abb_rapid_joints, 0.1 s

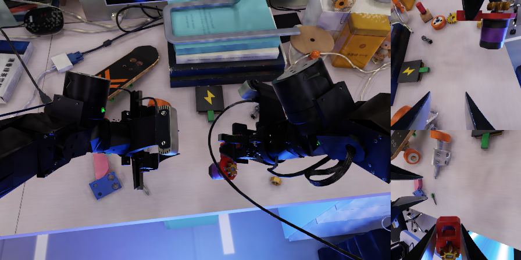R joints 29 83 60 -32 -20 37, 294 -69 135, 29 55 -78, 7 -83 -55, 27. L joints -24 99 63 -16 39 65, 337 32 106, 15 -78 -61, -95 6 -30, 40. Camera 77 17 605, 49 -5 -87, -11 -99 0
T_ROB_R: MoveAbsJ [28.8,83.0,60.4,-31.9,-19.9,36.9], vmax, fine, tool0;
T_ROB_R: g_MoveTo 26.7;
T_ROB_L: MoveAbsJ [-23.6,98.6,63.0,-15.9,39.0,64.6], vmax, fine, tool0;
T_ROB_L: g_MoveTo 39.5;

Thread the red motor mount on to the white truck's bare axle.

T_ROB_R: MoveAbsJ [29.8,76.7,56.9,-32.9,-16.0,33.2], vmax, fine, tool0;
T_ROB_R: g_MoveTo 0.0;
T_ROB_L: MoveAbsJ [-21.3,100.3,62.6,-11.4,34.4,67.8], vmax, fine, tool0;
T_ROB_L: g_MoveTo 39.8;
